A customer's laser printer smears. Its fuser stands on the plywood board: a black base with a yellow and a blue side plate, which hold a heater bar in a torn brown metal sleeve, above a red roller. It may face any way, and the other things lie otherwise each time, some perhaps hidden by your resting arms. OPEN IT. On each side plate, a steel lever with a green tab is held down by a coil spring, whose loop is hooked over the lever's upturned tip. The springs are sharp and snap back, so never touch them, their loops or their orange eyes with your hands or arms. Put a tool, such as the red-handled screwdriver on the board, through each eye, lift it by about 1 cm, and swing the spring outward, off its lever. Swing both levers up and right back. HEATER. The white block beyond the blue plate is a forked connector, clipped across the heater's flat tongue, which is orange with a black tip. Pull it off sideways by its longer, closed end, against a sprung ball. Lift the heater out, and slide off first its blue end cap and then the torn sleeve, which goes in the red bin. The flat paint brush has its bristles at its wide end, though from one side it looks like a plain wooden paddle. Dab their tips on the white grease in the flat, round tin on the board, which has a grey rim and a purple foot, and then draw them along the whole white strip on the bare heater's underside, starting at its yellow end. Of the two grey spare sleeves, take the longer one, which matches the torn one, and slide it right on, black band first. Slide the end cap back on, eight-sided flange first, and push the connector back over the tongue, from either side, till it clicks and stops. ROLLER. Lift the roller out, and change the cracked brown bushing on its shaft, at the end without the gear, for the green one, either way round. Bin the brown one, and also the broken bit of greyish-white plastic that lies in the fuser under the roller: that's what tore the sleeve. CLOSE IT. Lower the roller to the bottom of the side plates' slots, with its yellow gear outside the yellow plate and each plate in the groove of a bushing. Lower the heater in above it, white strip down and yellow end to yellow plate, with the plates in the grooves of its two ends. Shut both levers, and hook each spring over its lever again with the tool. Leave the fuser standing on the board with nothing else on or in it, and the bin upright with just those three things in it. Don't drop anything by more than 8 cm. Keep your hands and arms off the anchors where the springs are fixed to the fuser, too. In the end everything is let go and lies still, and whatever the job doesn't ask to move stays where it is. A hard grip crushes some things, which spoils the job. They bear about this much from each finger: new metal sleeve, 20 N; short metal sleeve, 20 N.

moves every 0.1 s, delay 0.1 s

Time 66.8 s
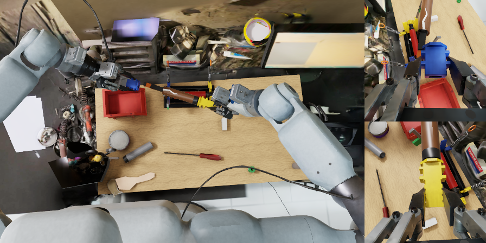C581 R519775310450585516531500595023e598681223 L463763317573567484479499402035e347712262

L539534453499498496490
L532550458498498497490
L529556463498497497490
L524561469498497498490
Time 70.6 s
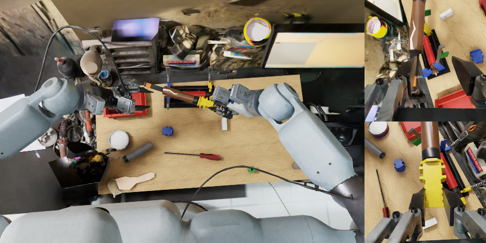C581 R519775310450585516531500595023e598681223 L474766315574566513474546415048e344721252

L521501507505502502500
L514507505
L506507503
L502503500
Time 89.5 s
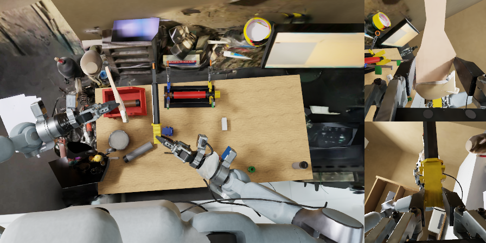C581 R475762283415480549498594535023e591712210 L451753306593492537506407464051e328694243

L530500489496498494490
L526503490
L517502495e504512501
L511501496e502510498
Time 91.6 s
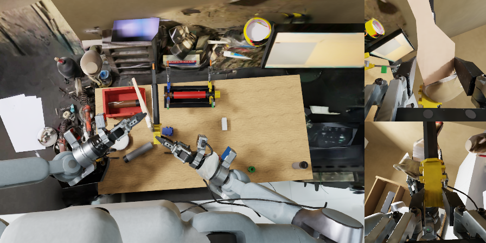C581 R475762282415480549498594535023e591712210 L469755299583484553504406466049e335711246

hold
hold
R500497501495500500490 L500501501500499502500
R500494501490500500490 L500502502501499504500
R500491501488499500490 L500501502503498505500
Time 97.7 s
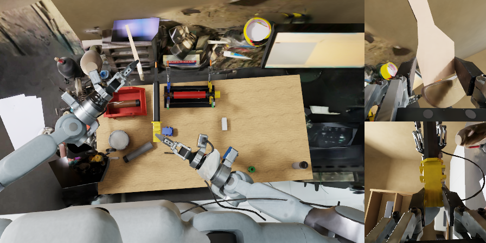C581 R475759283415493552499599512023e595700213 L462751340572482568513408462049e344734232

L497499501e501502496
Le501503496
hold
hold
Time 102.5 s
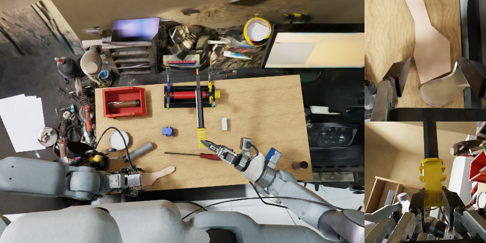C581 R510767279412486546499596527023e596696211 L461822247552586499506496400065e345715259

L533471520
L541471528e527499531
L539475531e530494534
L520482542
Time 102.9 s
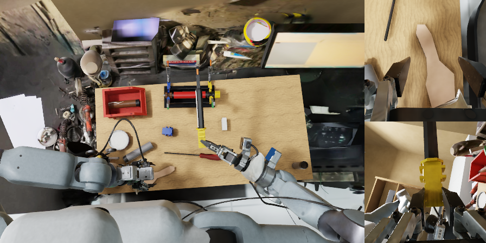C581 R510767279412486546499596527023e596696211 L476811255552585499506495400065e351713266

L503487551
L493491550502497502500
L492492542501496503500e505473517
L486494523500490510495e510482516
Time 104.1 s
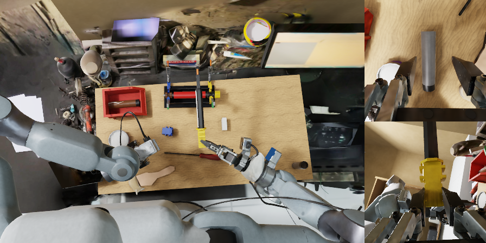C581 R510767279412486546499596527023e596696211 L460809274507598518549512414048e375702287

L499503501
hold
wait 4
L501510503
L501519505499499500500
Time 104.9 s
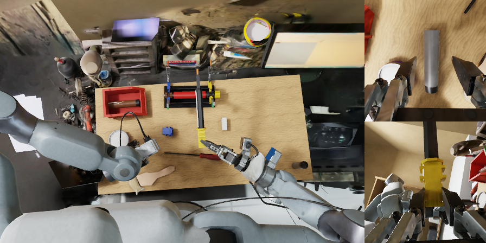C581 R510767279412486546499596527023e596696211 L460811275507598518549513414048e379701288

L499528505e512503503
L500532506e515503504
L499524507
L498516504
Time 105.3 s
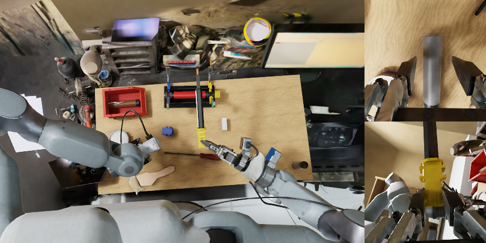C581 R510767279412486546499596527023e596696211 L461822277506598517550512414048e382703289

L500507501500500500494
L500502500500500500494e503497502
L501500499500500500489e503497502
L500500500500500500489
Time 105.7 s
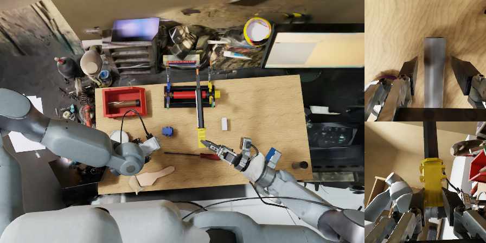C581 R510767279412486546499596527023e596696211 L461823277506598517550512414041e383704289

L499500500500500500489
L499500500500500500489
L499500500500500500489
L499500500500500500489
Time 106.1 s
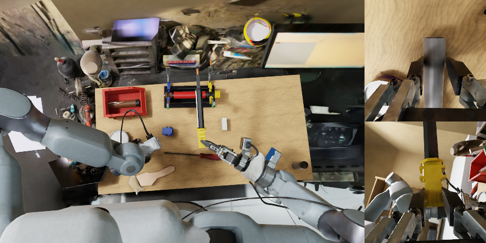C581 R510767279412486546499596527023e596696211 L461823277506598517550512414028e383704289

L499500500500500500489
L500500500500500500494
L500500500500500500494
L500500500500500500494
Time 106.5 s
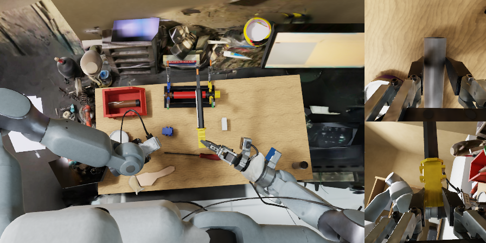C581 R510767279412486546499596527023e596696211 L461823277506598517550512414028e383703289

L500500500500500500504
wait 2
L504494503
L509487507
R493504499 L518475513
R487508497 L523468516
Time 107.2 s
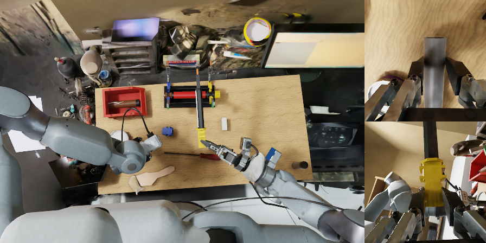C581 R510768279412487546499596526023e595699210 L463819279505599516550511414028e383699290

R471515494502500501490 L514459523502498495500e495468506
R458522491504499501490 L502453528503495491500e474460501
R449526490504500501490 L487448535503490486500
R448529491504501501490e473551478 L482446537502488482500
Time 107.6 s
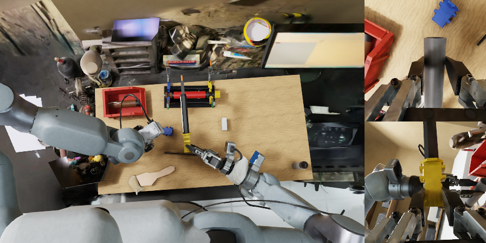C581 R494777276412485544499595531023e590711205 L465801290517597520558507419028e373687288

R454525491503500501490e473546481 L478447542501487480500
R463522495503501500490 L481448545501488479500e436470457
R477514498 L482450551501487480500e449475458
R485509498 L484452553500488480500
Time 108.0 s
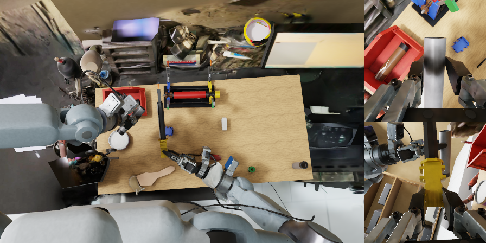C581 R477785272412482544498594535023e582726200 L456780308540588524571487431028e348677274

R494505499 L488455559498488479500
R498501500 L490457563498488479500
L496461567497488478500
L501465568495487477500
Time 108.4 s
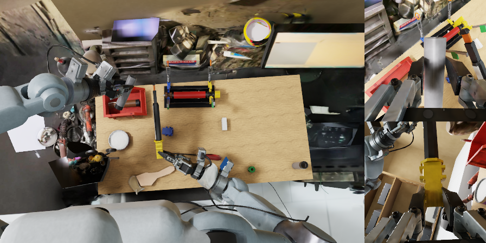C581 R476787272412482544498594535023e580728200 L454762331563573528572460443028e339676264

L510472568493488474500
L519477567491489472500
L523490556490490473500
L526498545490491474500e524541519
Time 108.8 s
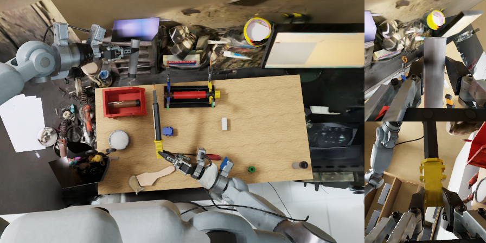C581 R476787272412482544498594535023e580728200 L463752356583547531556427461028e343684269

L525510521491495481500e519539512
L523514505494497486500
L515511490497498492500
L507511480498499498500
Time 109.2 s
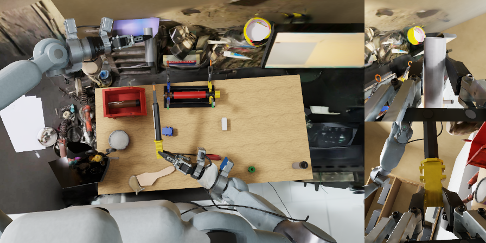C581 R476787272412482544498594535023e580728200 L472756359590531532540413471028e349695272

L503506482
L503504486
L502503493
L501502498
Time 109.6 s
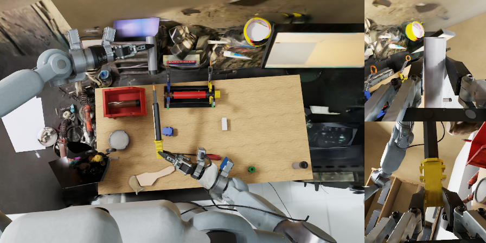C581 R476787272412482544498594535023e580728200 L473758354590531532540413472028e347697271

hold
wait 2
L500502496
L500502493
L500504489500499499500
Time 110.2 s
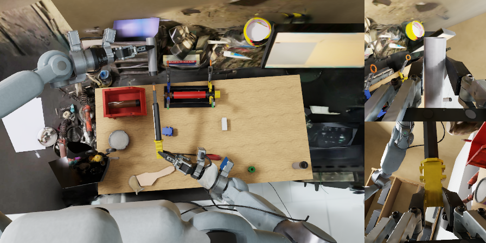C581 R476787272412482544498594535023e580728200 L473758353590531532540413472028e347697270

L500505487
L501507482
L501506482
L502507478
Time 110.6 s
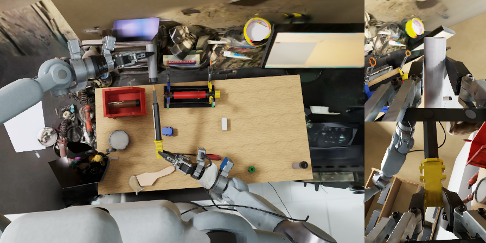C581 R476787272412482544498594535023e580728200 L472760347589530533540413472028e344698267

L502509475
L503510473
L503510473e492511486
L503509472e492512485
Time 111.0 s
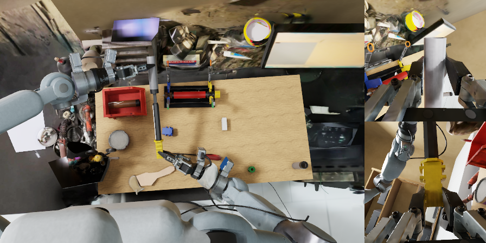C581 R476787272412482544498594535023e580728200 L473765337589531533540413472028e341700263

L503507473
L504508470
L504511466
L504514462
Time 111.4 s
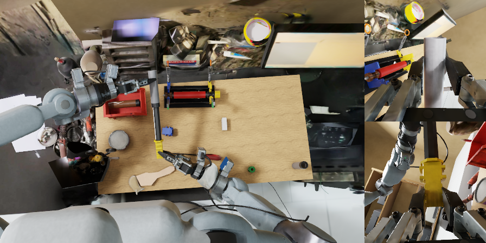C581 R476787272412482544499594535023e580728200 L474768325589530533540413471028e338703257

L504514461
L503513461e493512481
L503513461e494513481
L503510469
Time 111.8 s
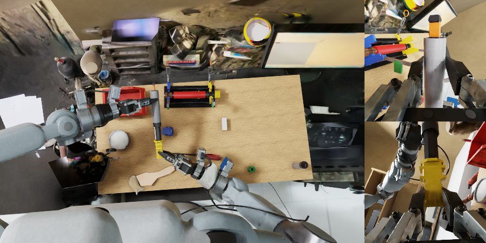C581 R475787272412482544499594535023e580728200 L475774310589530533540413471028e336706252

L503508475
L502506482
L501504487
L500501494
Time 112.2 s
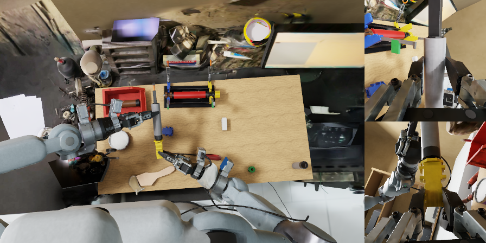C581 R476787272412482544498594535023e580728200 L476776303590530533540413472028e335708249

L500501497
L501500498
L501500499
L500500499
L500500499
L500501499
L500501499
L501500498
hold
L500500499500500500519
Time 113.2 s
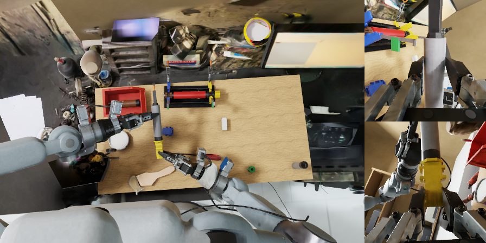C581 R476787272412482544498594535023e580728200 L475776302589530533540413472028e335708248

L500500499500500500519
L500501499500500500514
hold
hold
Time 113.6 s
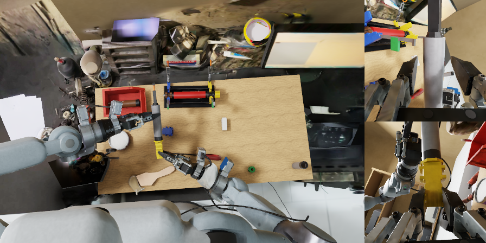C581 R476787272412482544498594535023e580728200 L476776302589530533540413472046e334708248

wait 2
L493497497
L486495494
L475491490
L469487487
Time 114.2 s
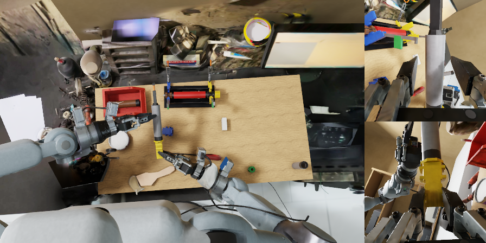C581 R476787272412482544498594535023e580728200 L470775300589530533540413472046e331705244

R505499505502500499490 L469492488505505504500
R510498511503500497490 L474498488509509507500
R517497520511499490490 L482508493515513510500e494492490
R520496524519498483490 L488517495520518514500e499499499
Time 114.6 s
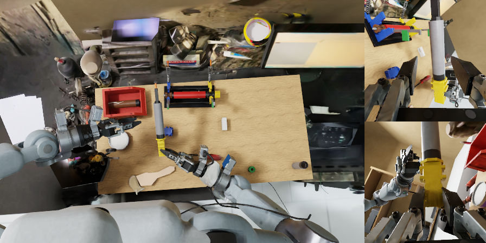C581 R478786275411484543502592539023e582726202 L459774295590534527543420459046e327698237

R522493527524496479490 L494524500521519514500
R521493525525494477490 L499528503522520512500
R522492527525491477490 L504534502522522511505
R522492528524489477490 L505538503521522511505
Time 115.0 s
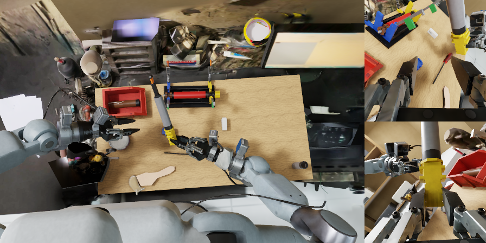C581 R488785285405504531525566571023e589715210 L458787293588546511535452420047e330701244

R524492531523487476490 L508539504521522510505
R524491530522485476490 L510539504521523508500
R524491532521484477490e506484517 L514537503519523507500e525519528
R524492532519483477490e502491516 L515536503518523507500e527519526
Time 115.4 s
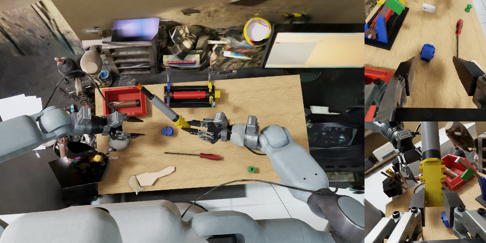C581 R499784297406532514524530592023e594706219 L463803293583556496507483402051e339706256

R524491531517481477490 L520530503514517504500
R524491531516479476490 L522527503509511502500
R523491531513479476490 L516521500504506501500
R520491529511478477490 L512514500
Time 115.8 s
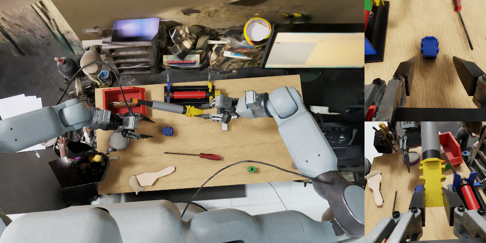C581 R510782307422563496499504600023e592706228 L472813293580559488487498401051e348713264

R518492527508481481490 L505507502
R516491527505485485490 L502502500
R514495521503492491490
R510496517501497497490e498490518
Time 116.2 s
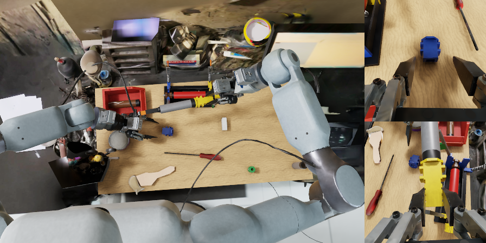C581 R516779317440579487476498597023e589709240 L474815293580560489487498401051e351714265

R508501507e501489510
R505501503
hold
hold
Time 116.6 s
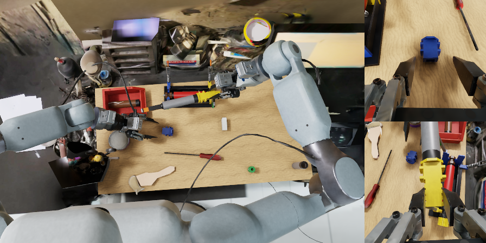C581 R518779318442580486475499597023e588707244 L473815293579560489487498401051e352715266

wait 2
L507507501501499501500
L514513501
L522518497501500501500
L524521497
L518516496
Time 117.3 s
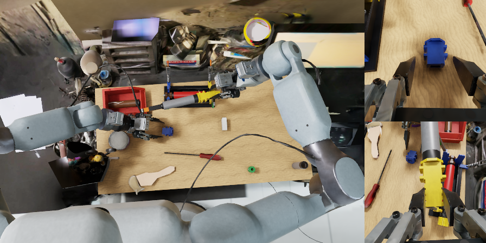C581 R518779318441580486475499597023e588707244 L482821293579561491489500401051e356719267

L510511498
L503506501500500500460
L502502499500500500460
L500500499500500500460
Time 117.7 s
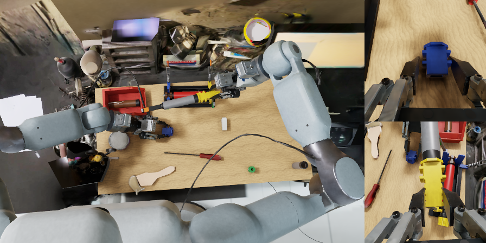C581 R518779318441580486475499597023e588707244 L484823293579561491489500401035e360721268

L500500499500500500466
L500500499500500500466
L500500499500500500466
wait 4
L500492499
L500483499
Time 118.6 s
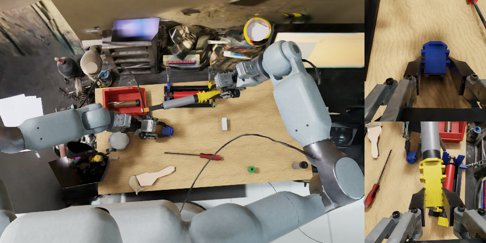C581 R518779318441580486475499597023e588707244 L484823292578562491489499401035e359720268

L500466497
L500453495500499500490
L495442483500497501490
L490437470500496502490e461477474
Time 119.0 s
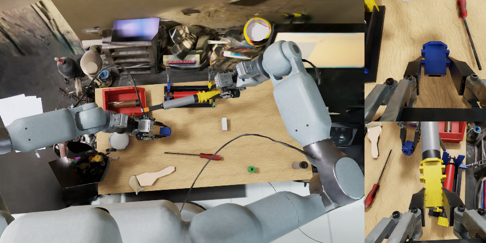C581 R518779318441580486475499597023e588707244 L481810291577563493491499400035e352714266

L483436463499496502490e458477464
L480435465499495502490
L470439474500493503490
L464441481501493503490
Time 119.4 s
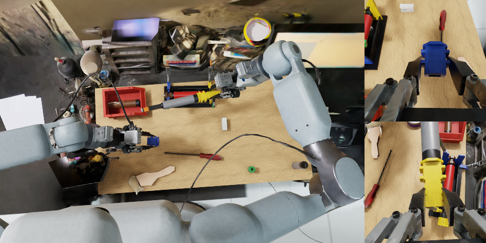C581 R518779318441580486475499597023e588707244 L469784278573568500502497400035e334701250

L457452500500492504490
L455461516500491504490
L460478539501490505490
L468491551501490505490
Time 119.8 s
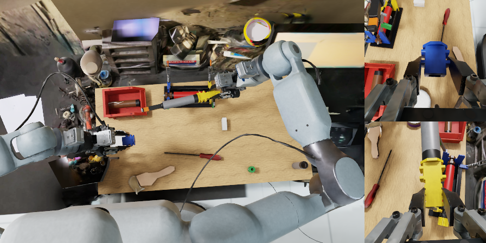C581 R518779318441580486475499597023e588707244 L451770283567573508516497401035e325690237

L486503554501491504490e506506515
L502509548501494503490e512513529
L517507529
L521504518
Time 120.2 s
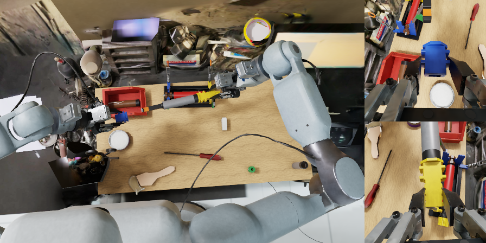C581 R518779318441580486475499597023e588707244 L450772301563577515525499403035e327692243

L519501507
L512500504
L505500503e503495509
L502500502e502493506
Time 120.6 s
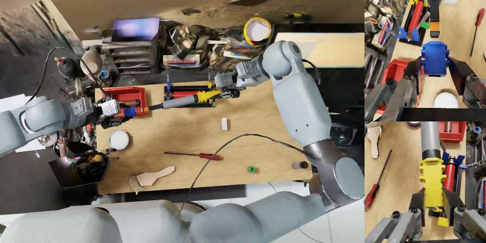C581 R518779318441580486475499597023e588707244 L455773303563576515525498403035e330694249

hold
hold
L502498501
L502498501
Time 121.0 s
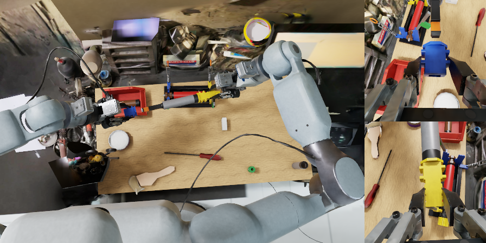C581 R518779318441580486475499597023e588707244 L455773303563577515525499403035e331692250

hold
hold
L504500500499499498490
L506501500498499497490
L509502501498499498490
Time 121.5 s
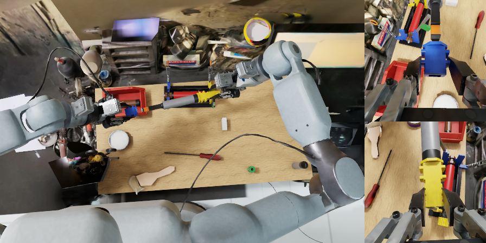C581 R518779318441580486475499597023e588707244 L456773303564575515526497403035e331692251

L511501503
L514501503e509494517
L515502504e510492519
L517501505
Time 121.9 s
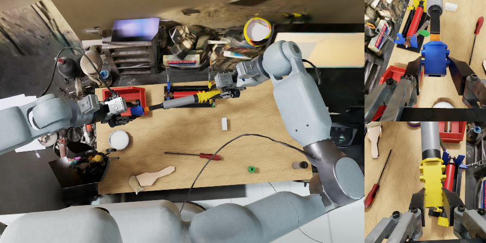C581 R518779318441580486475499597023e588707244 L462773304565575514526496404035e334693256

L519501505
L519502505
L520501505e515496520
R494498499 L522498505e515492521
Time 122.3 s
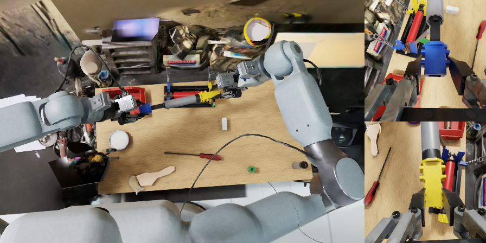C581 R521780319443581487476500597023e589707243 L468776306563576514527495404035e340693263

R491497498 L523495505
R491497498 L517496503
R492498499 L513497503
R496499500 L507498502e505491508
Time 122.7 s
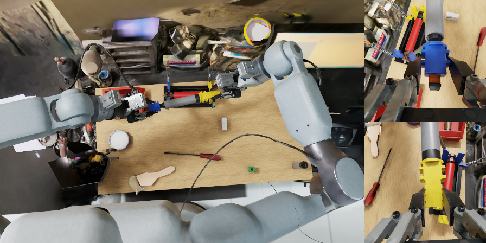C581 R519779318442580486476499597023e589707243 L475775307564575514526496404035e344692268

R496499499 L504497501e503490506
R496499499 L502497501
R496499499 L502498500
R496499499 L502498500
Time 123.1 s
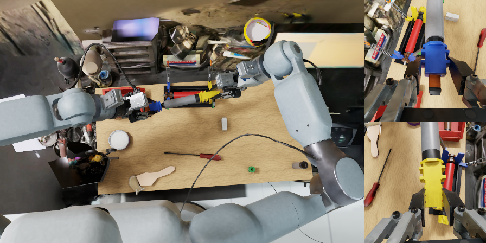C581 R519779318442580486476499597023e589707244 L475775307564575514526496404035e345690270

R497499499 L502498500
R497500500 L502498500
R498500500 L502498500
R498500500 L502498500
L502498500
L502498500
L501498500
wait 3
L501499500500500499515
L501499500500500499515
